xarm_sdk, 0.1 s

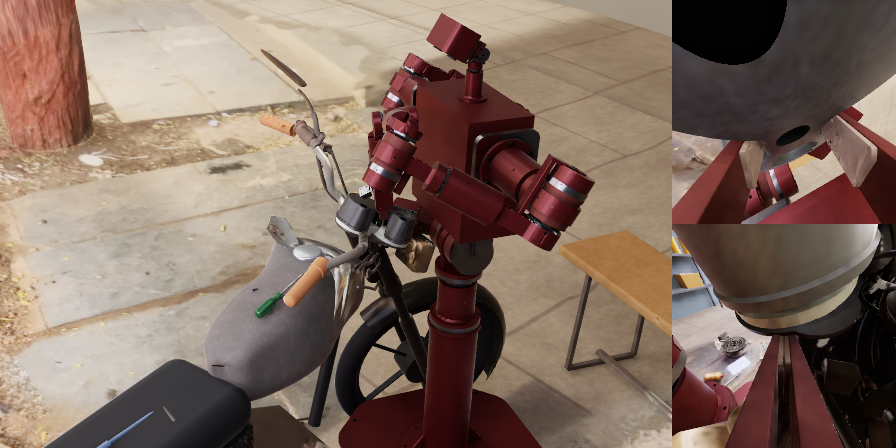R 122 -118 905, 71 65 -25, 68 -74 0, 0. L 182 -88 1023, -18 -29 -94, -21 -92 33, 41. Camera 876 1676 1980, -27 -84 -47, -95 31 0
right.set_servo_cartesian([121.9, -117.9, 905.1, 179.0, -75.4, 43.5])
right.set_gripper_position(0)
left.set_servo_cartesian([182.2, -87.9, 1023.4, 160.8, 6.3, -14.8])
left.set_gripper_position(466)

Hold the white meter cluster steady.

right.set_servo_cartesian([121.9, -117.8, 905.0, 179.0, -75.4, 43.5])
left.set_servo_cartesian([183.0, -88.3, 1020.0, 160.5, 6.0, -14.7])
left.set_gripper_position(0)
